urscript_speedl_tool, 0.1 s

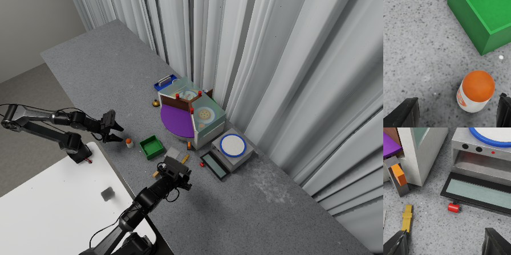R -34 859 347, 44 59 68, 84 0 -54, 49. L -358 980 584, 69 72 4, 9 -4 -100, 56. Camera 1065, 0 84 54, 100 0 0

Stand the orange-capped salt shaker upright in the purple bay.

speedl(in_tool([0.000, 0.000, 0.000, 0.00, 0.00, 0.00]), a=5) # right
rq_move(127) # right
speedl(in_tool([-0.021, 0.030, -0.016, -0.08, 0.02, 0.04]), a=5) # left
rq_move(112) # left
